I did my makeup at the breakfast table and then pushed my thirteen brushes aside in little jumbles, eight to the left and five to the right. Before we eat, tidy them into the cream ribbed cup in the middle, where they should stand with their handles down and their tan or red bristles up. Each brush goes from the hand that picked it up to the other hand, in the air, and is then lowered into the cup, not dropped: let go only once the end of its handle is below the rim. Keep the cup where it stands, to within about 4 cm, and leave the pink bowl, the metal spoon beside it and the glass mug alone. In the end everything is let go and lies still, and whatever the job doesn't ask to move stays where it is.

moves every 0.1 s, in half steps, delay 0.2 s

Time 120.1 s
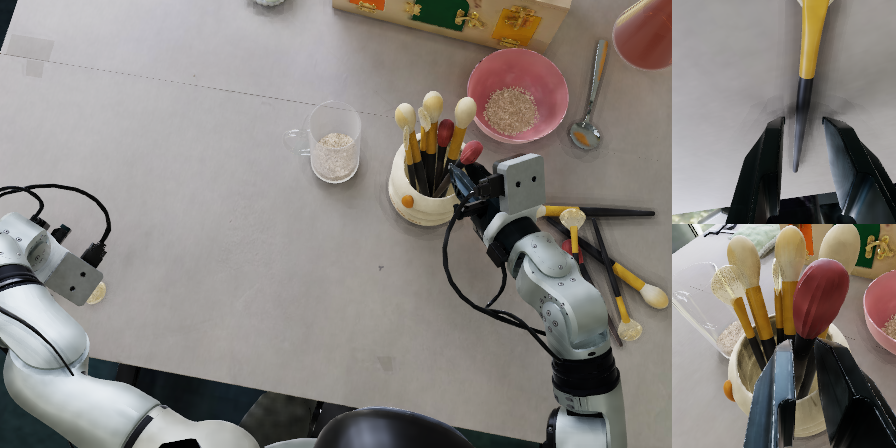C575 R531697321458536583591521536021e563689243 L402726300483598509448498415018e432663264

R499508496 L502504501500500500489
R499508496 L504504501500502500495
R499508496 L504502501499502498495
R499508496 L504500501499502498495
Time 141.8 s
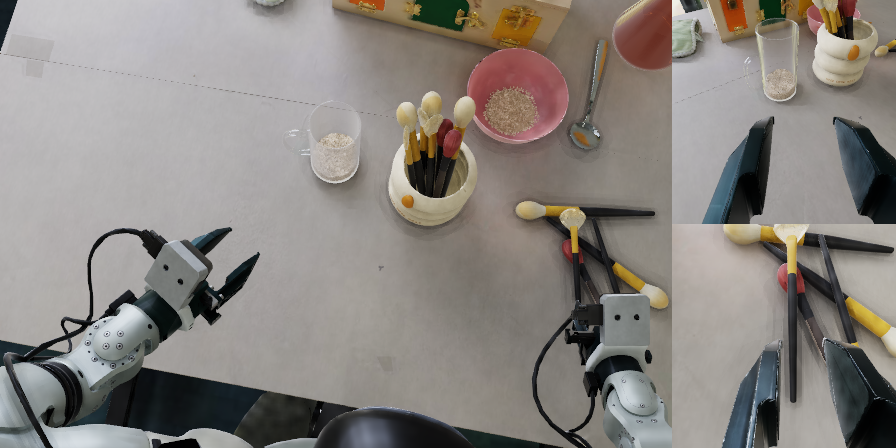C575 R574720284504565576600492501024e574686206 L471689296563532570575499433039e432636248

R498534517
R497524513
R496510507
R495506504
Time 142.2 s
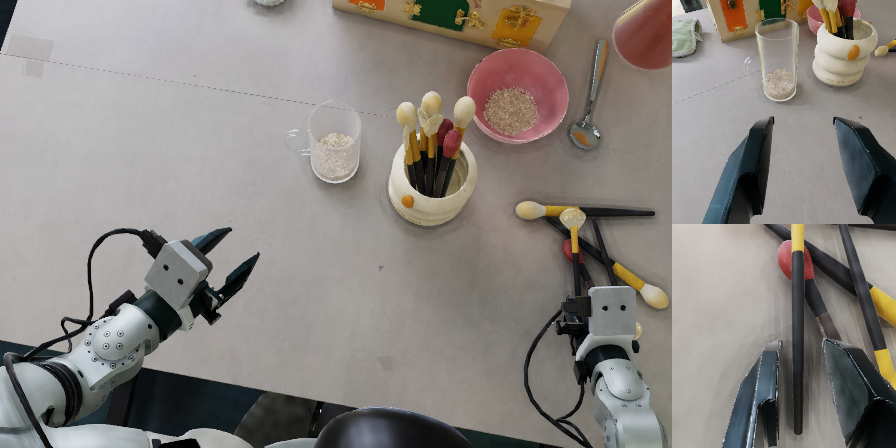C575 R574727287504565576600491502024e573689209 L471689296563532570575499433039e432636248

R496506499498498501477
R496506499498498501477
R498506499498500501490
R498504499498500501495
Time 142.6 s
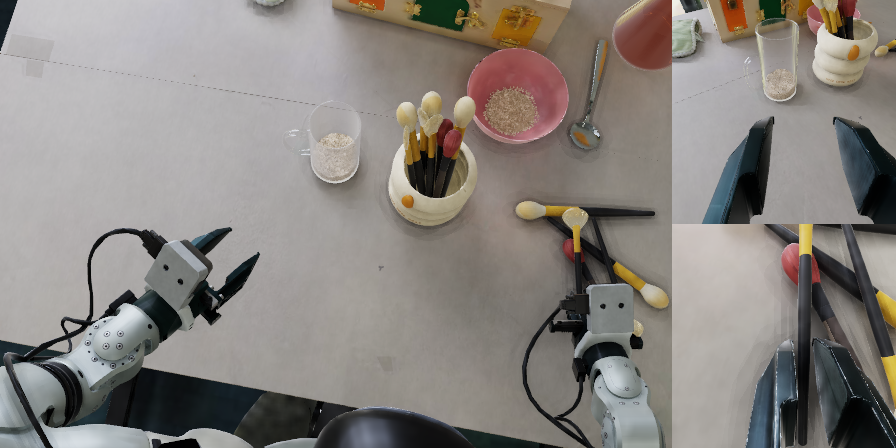C575 R574727288503565576600491503006e572689209 L471689296563532570575499433039e432636248

R498502499498500501495
R498500499498500501495
R498482499
R498464499
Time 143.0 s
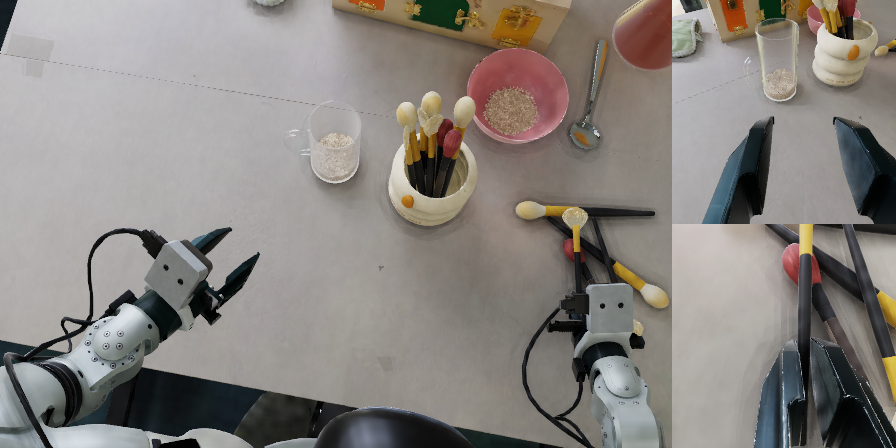C575 R574727288503565576600491503006e573689209 L471689296563532570575499433039e432636248

R498438501
R498420507
R496434507
R497456505
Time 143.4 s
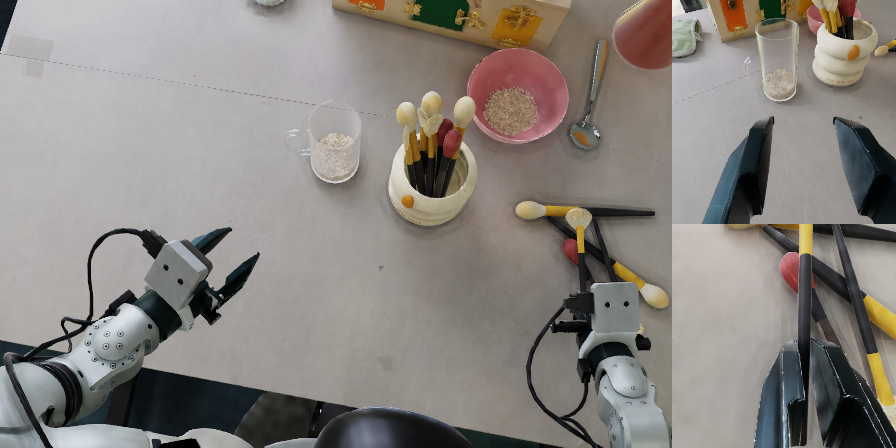C575 R574719287504566575600491503006e574687210 L471689296563532570575499433039e432636248

R499478504
R499484504
R500488506
R500488506
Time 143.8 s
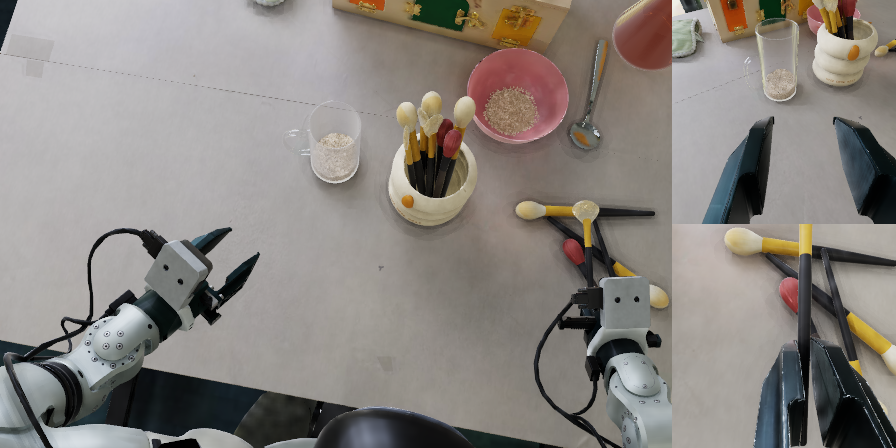C575 R574716287503567574600491503006e575686211 L471689296563532570575499433039e432636248

R500488506
R500488506
R501490504
R501494502
hold
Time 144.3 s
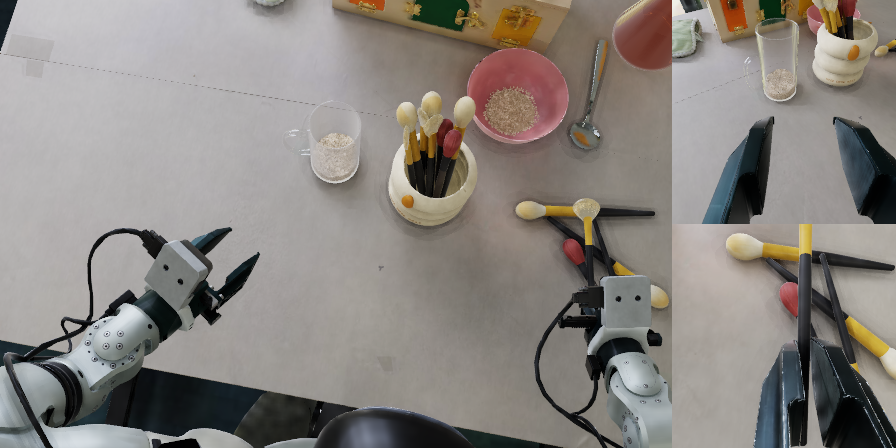C575 R574715287503566575600491503006e575686211 L471689296563532570575499433039e432636248

hold
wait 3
R492496500507496502495 L514506506503502495495
R482492503511494503495 L531512514506504490495
R472486504519490503495 L555516520506508486500
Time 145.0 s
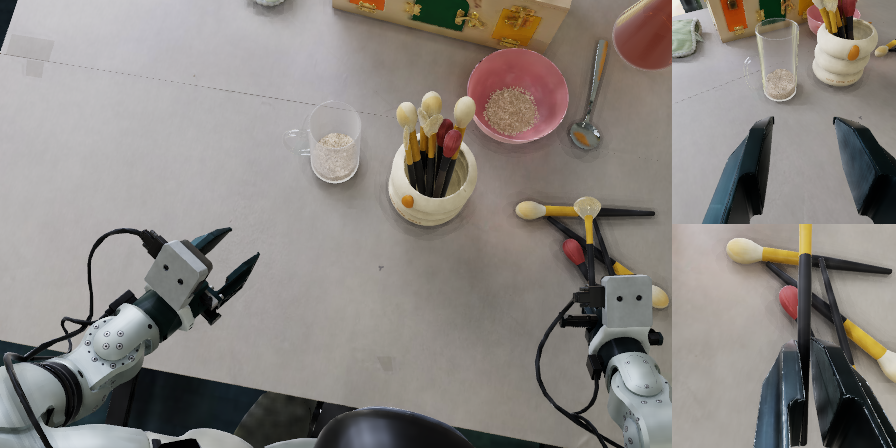C575 R573714288503565576600492503006e575686210 L472689296563531571575498434037e431638249

R464482506524488504495 L568518521508510483500
R460480505528486505495 L576518520508510483500
R472486506519490503495 L548510516506506492500
R472486504518490503495 L550500507502508493500
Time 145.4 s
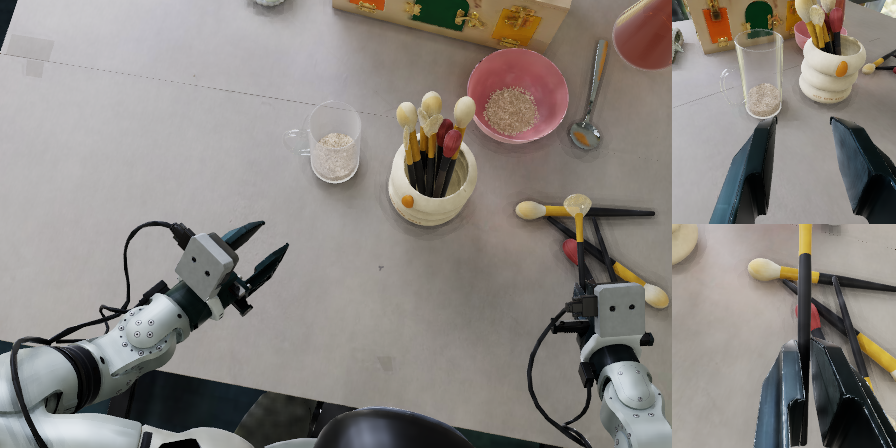C575 R568711288496553585599494509006e573687206 L484694300570521568571491430035e428650254

R466486503519488503495 L565496501497512488500
R457484503524486506495 L584494497493516483500
R468488503518488503495 L558494499495510489500
R468488503519488503495 L556488491492510492500
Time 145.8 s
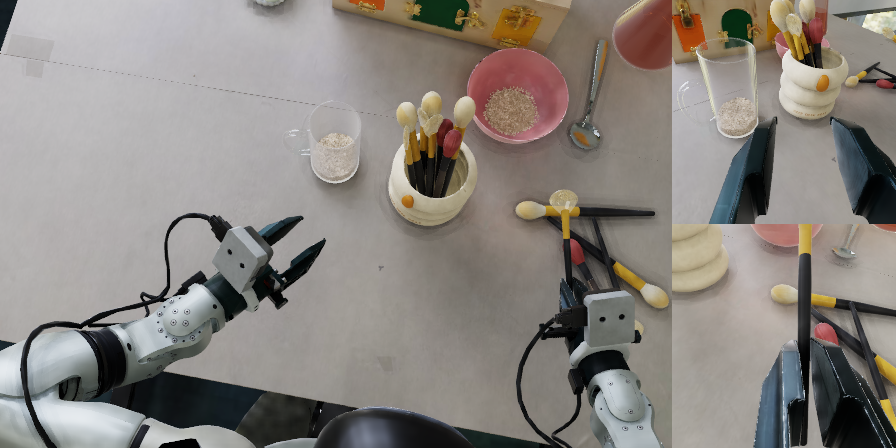C575 R563708289490543590599495513006e571688203 L494694301576517563565485426035e428658257

R463488502519486503495 L566480482487512489500
R459486501524486506495 L583472477482516486500
R469492500516490504495 L555482483485510492500
R466492499518490503495 L552478479483510492500
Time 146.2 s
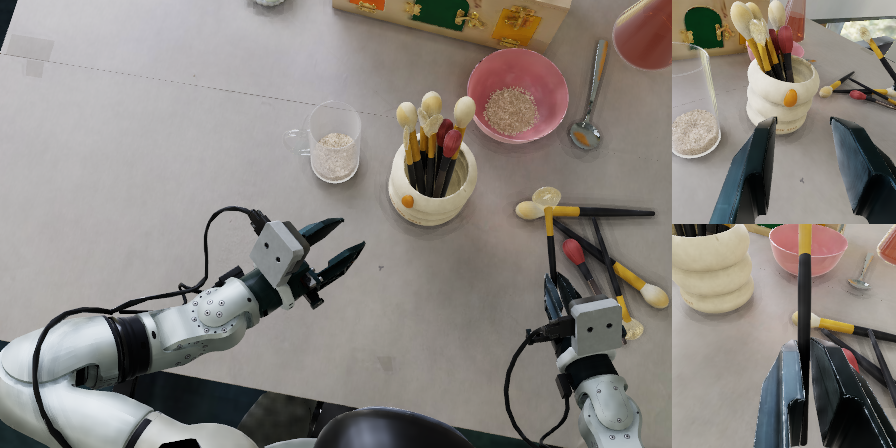C575 R558705290483530594598495520006e569690202 L505692299580517557560475424035e430663261

R461490500520486505496 L560470475480512489500
R454488500524484506496 L573462470478516487500
R454486500524484506495 L569466473475514486500
R454488498524484504495 L562468477476512488500e533530528
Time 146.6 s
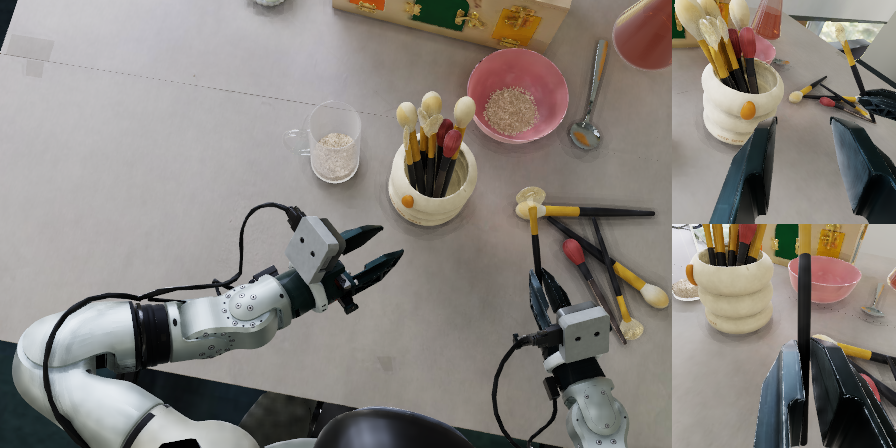C575 R552702291476517596597494525006e566692201 L515689295585519550553463424035e434667266

R458490499520486505495 L553470481480508487500e531530523
R464494497516488504496 L540470489485506490500
R470494498513490503496 L531476500492504488500
R473496499511492503496 L527480509496504487500
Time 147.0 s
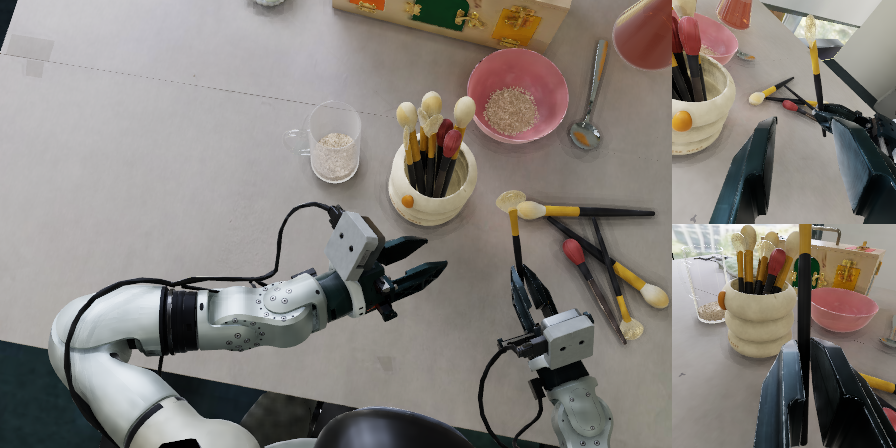C575 R547699291469504595595493531006e563694201 L525685292589519542546449427035e439672271

R477498498507492504495 L524482512500504485500
R479500498505492503495 L520482511500502485500
R481500497505494503496 L519482509501502487500
R479500500505494503496 L519482507501502487500
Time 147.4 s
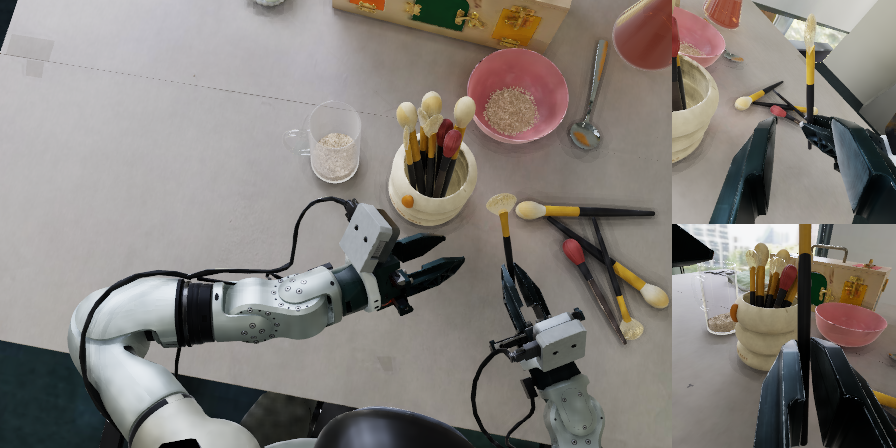C575 R544698291466498594594492534006e561696202 L529685293590516540542444429035e443674272

R481500499503494503496 L514484506501502489500
R485502498 L510482508503502489500e508516498
R487504497 L508482508504502491500e507518496
R487504497 L507482504506502492500
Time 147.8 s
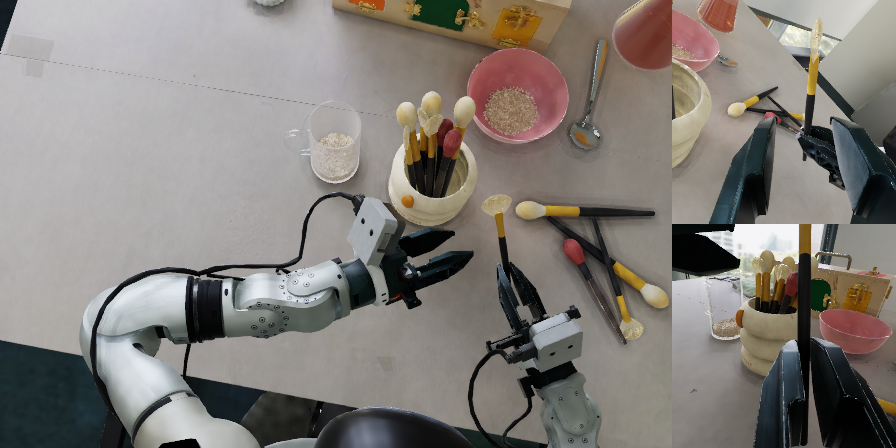C575 R543697291465495593593491535006e561696202 L531685295591513540539440430035e444676273

R489504497 L505480503507502494500
R489504499 L504482499507502496500
R491502498 L504482499505502496500
R494502500 L504482499505502496500
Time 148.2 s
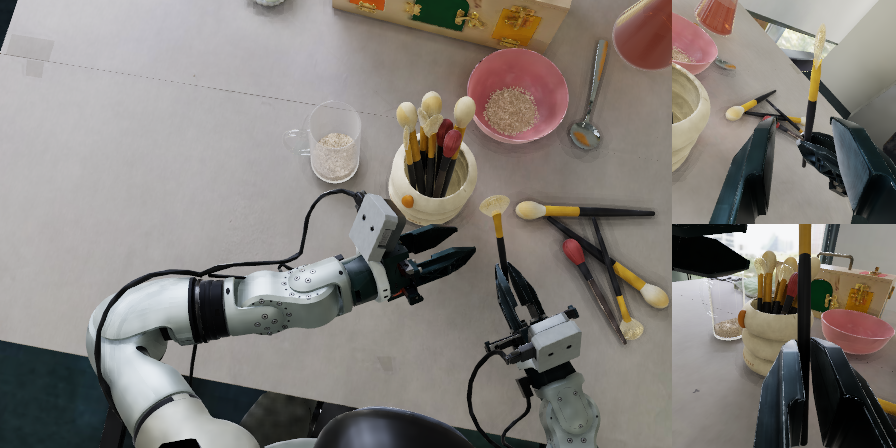C575 R542697291464495593593492535006e561696202 L531685295591511539538440430035e445678272

L504482499505500496500
L503484497
L501488498
L502492499
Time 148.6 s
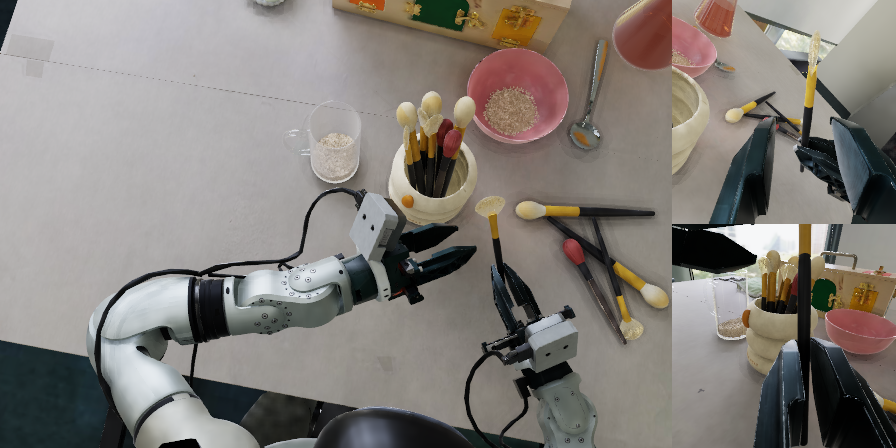C575 R541698291463495593593492536006e561696203 L532684295591510539537441428035e445678272

hold
hold
hold
hold
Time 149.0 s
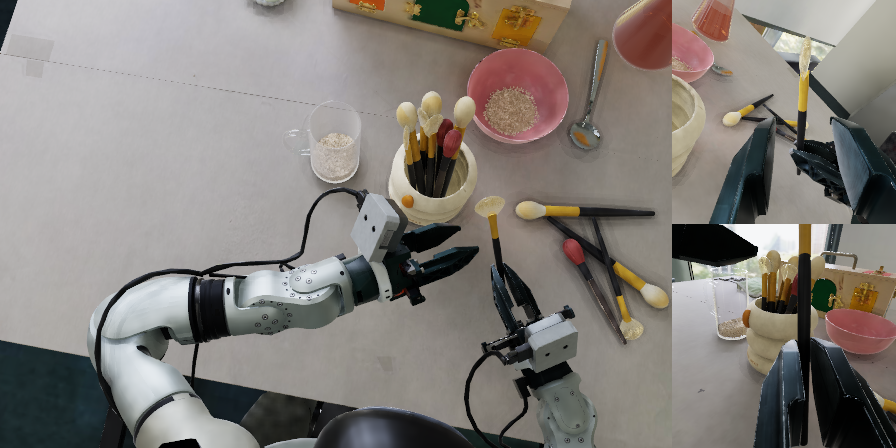C575 R541698291463495593593492536006e561696203 L532682295592508539536441428035e446678273

L502500501498502499500
L503498503
L517498510494502500500
L531500514492500500500
L535504515492500502500
L530512517495498504500
L522514513e526518503
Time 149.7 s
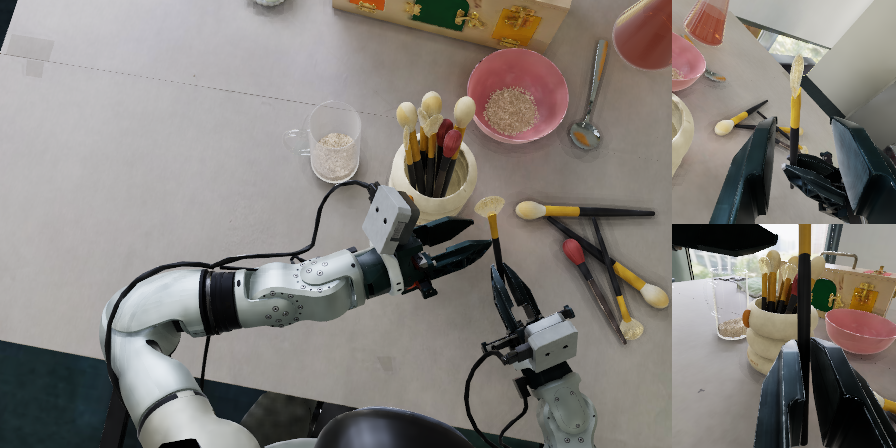C575 R541698291463495593593492536006e561696203 L537681297592507538535439429035e449679275

L519512509e523520500
L509508510
L502506508
L501506504501500502466
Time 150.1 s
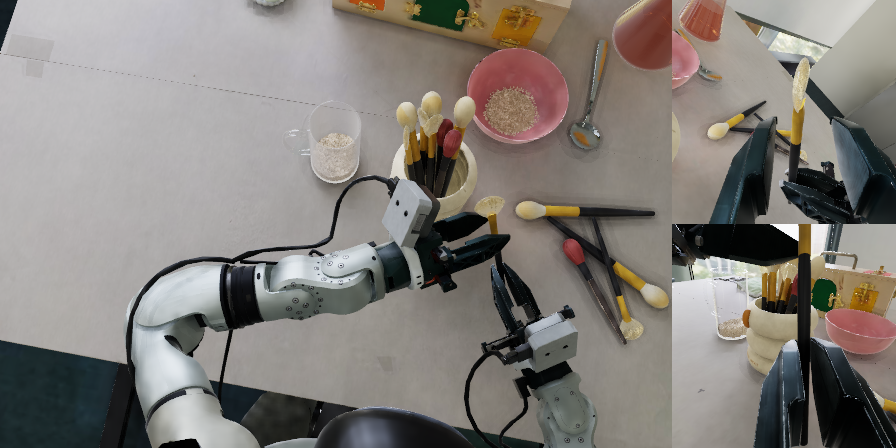C575 R541698291463495593593492536006e561696203 L540682298592509538535438430035e454681276

L501504502501500502466
L500504500501500502480
L500502500501502502494
L500502500500502500494
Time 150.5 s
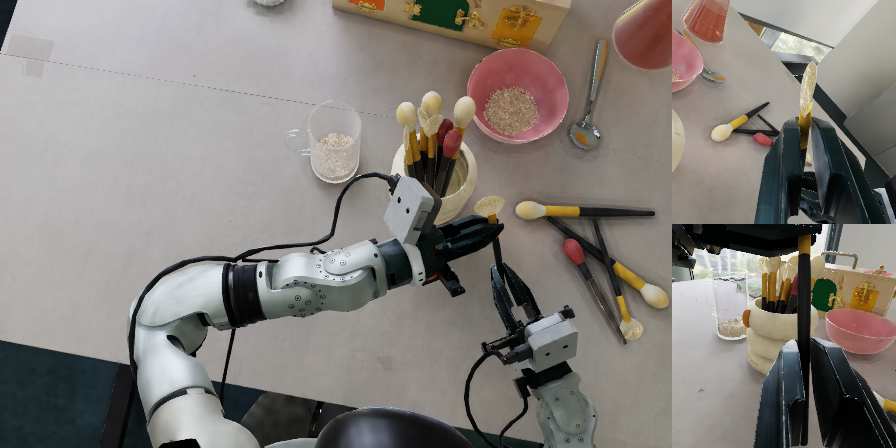C575 R541698291463495593593492536006e561696203 L540682299592509539536439430007e454681276

L500502500498500501494
R499500498502500499534
R499500498502500499534
R502500493500500500525
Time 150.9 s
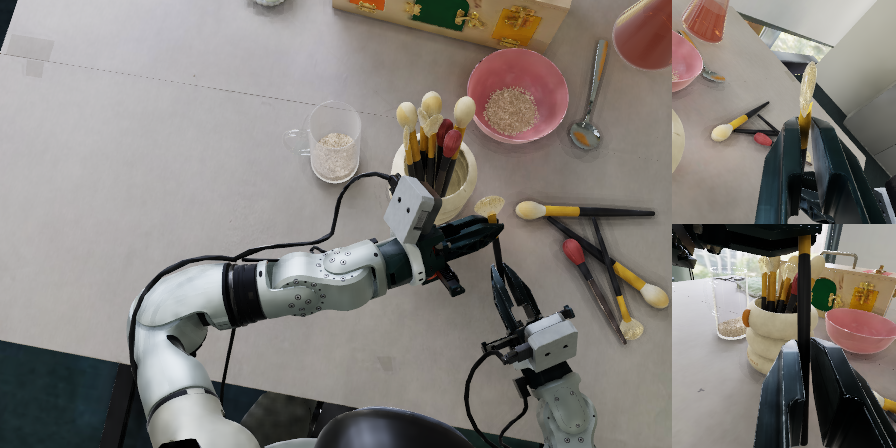C575 R541697291464495593593492536014e561696202 L540683299592510539536439430007e454681276

R506504490498500499506
R511504480 Le502514493
R513502473 Le504516491
R521496463498502501500 L497498503502500501495
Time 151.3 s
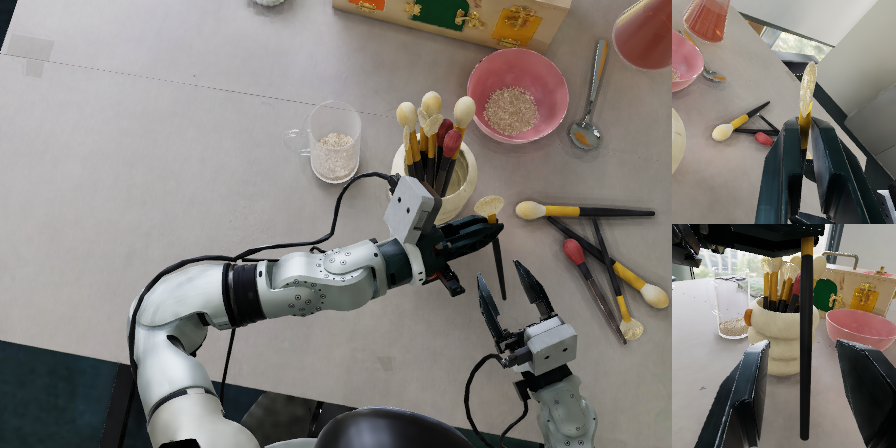C575 R542698289463496593593491537039e561695200 L540683299592510539536438430007e454682276

R526490458494500502500 L495498505505498503495
R549486466482502501500 L484488519509490510495
R569482479471502500500 L473474537515482517495
R554486491477504500500 L479476529512488513495
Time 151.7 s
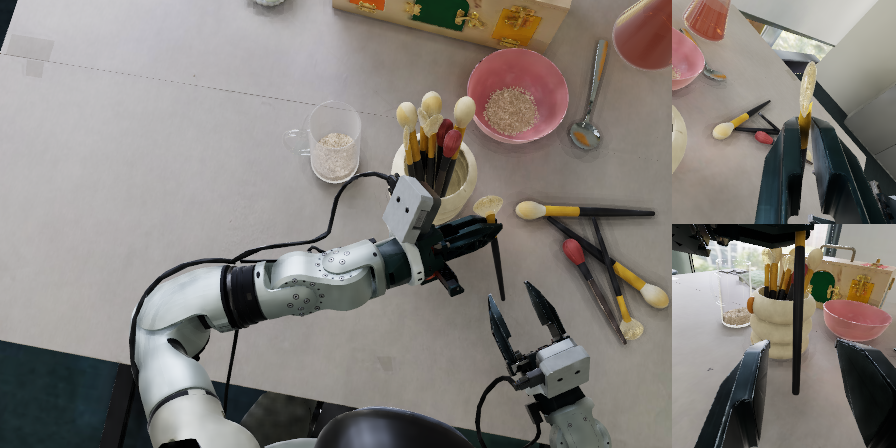C575 R546698282462501593592492538039e563691196 L539682300591511541539440430007e454682275

R556496507477506500500 L481478530508488512495
R566508521477506498500 L479476537507486517495e505486509
R583514531469508494500 L474470549510482520495e506480513
R586522534467510494500 L473472551512480522495
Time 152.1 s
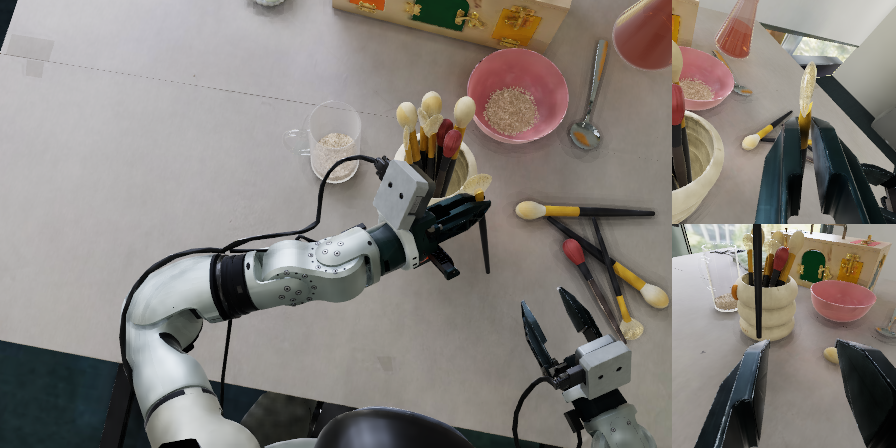C575 R555696283463515592593496538039e570685196 L535677306585516550550451429007e453677277

R585526537465510495500 L473472553515480523495
R580528534468510496500 L475478551512482522495
R575532531463508496500 L473484551515480523495
R570534526462508496500 L472490549517480522495e510490508
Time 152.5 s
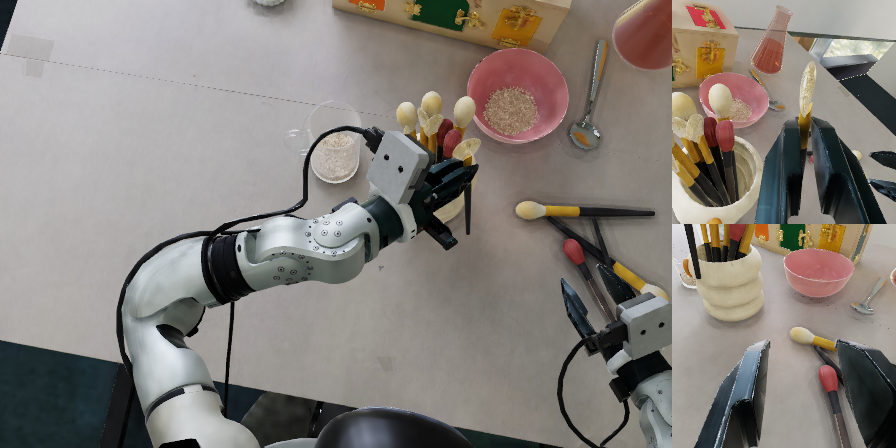C575 R569700291468536588594498535039e578680206 L531671316576522561565466432007e454672280

R560528521468508496500 L476496542516484520495e512498505
R551532513466508497500 L479498537517486516495
R546526510469506494500 L481500530516488512495
R544520509471506493500 L486500523515490510495
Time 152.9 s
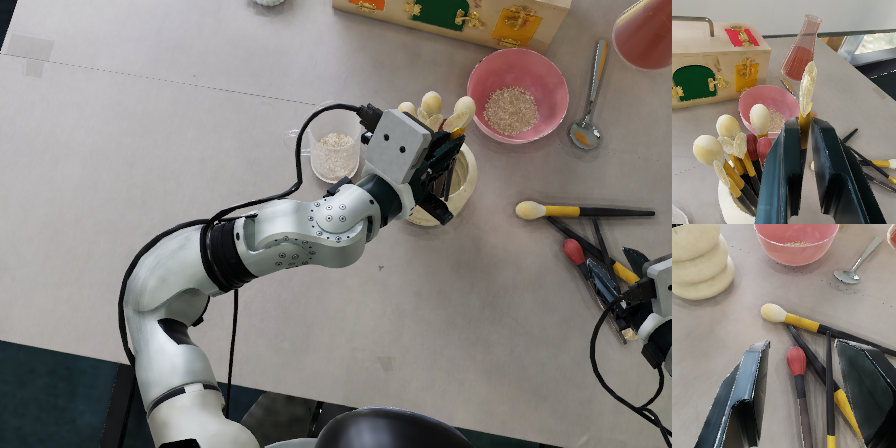C575 R576704295469550581594503534039e581677215 L528671321569524568573479435007e455670281

R536516503478506496500 L490502517510492508495
R533512499478506496500 L493502512505494505495
R531510500479506493500 L494500510503496503495
R531506500479504493500 L496498507
